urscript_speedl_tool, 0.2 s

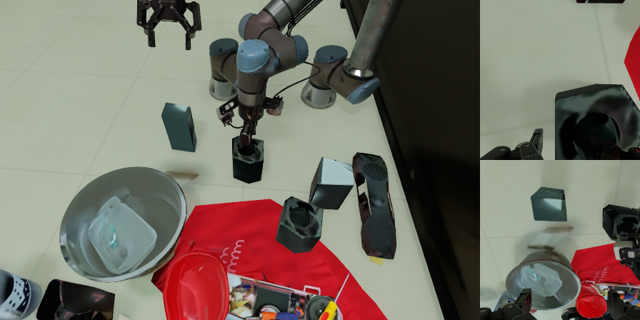R -174 364 612, -7 87 -49, 99 0 -15, 88. L 32 654 569, 0 100 0, -29 0 -96, 56. Camera 781, 0 80 59, 100 0 0

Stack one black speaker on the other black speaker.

speedl(in_tool([0.000, 0.000, 0.000, 0.00, 0.00, 0.00]), a=5) # right
rq_move(0) # right
speedl(in_tool([-0.001, 0.001, 0.024, 0.00, 0.00, 0.01]), a=5) # left
rq_move(93) # left
